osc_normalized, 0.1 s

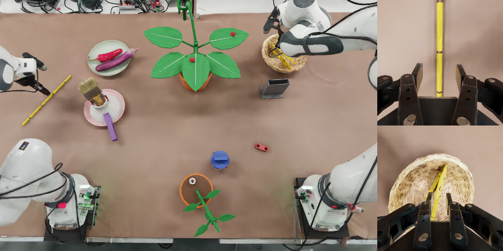R 690 -419 133, 29 -17 -94, 82 -47 34, 24. L 460 730 66, 7 -4 -100, -55 -84 -1, 46. Camera -84 17 1053, 35 1 -94, 0 -100 -1

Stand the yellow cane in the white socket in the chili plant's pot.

[0.000, 0.000, 0.000, 0.000, 0.000, 0.000, 0.45, 0.003, -0.001, -0.037, 0.000, 0.000, 0.000, -0.05]
